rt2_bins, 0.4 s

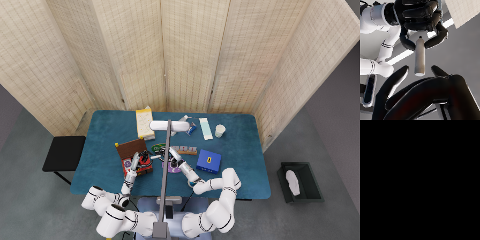R 371 79 276, -31 91 28, 93 22 30, 13, tips -20 104 108, -41 117 135, -43 79 93, -54 79 74, -68 84 61. L 359 117 281, -6 -93 37, 83 16 53, 32, tips 31 93 120, 53 123 136, 49 78 87, 63 78 74, 72 83 55. Camera -123 -33 1402, 56 -2 -83, 0 -100 2

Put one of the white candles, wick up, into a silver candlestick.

0 129 127 125 123 128 128 255 128 128 128 128 128 128 128 128 128 128 128 128 128 128 128 125 154 121 154 127 138 178 128 128 128 128 128 128 128 128 128 128 128 128 128 128 128
